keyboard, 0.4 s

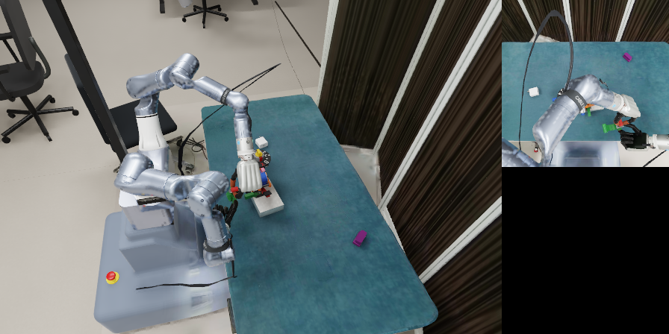R -66 927 653, 71 -10 69, -31 85 43, 24, tips -20 99 105, -39 120 132, -34 77 77, -48 82 64, -65 80 58. L -71 872 668, -60 79 9, 32 34 -88, 16, tips -6 102 110, 12 115 145, 13 82 71, 32 78 72, 49 80 66. Camera 1142, -1 75 67, 100 1 0

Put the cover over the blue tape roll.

R> a1 x24 L> a2 f3 w2 x16
